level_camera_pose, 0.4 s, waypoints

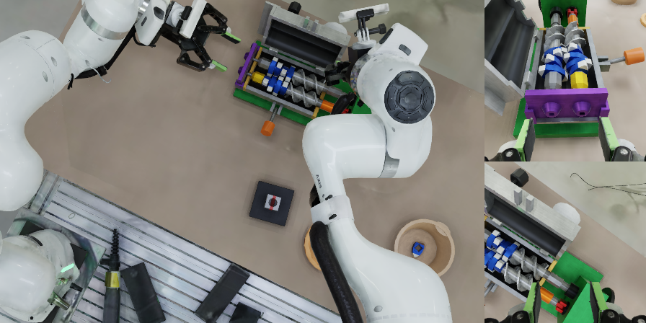R 214 1076 310, -3 91 42, 98 -6 19, 49. L -25 1228 373, 83 42 -37, -40 -1 -92, 64. Camera 1325, 0 99 11, 100 0 0
R553769327497591542598494519049 L494807343583542463460499408064

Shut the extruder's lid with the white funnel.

R539771346513591540596498473048
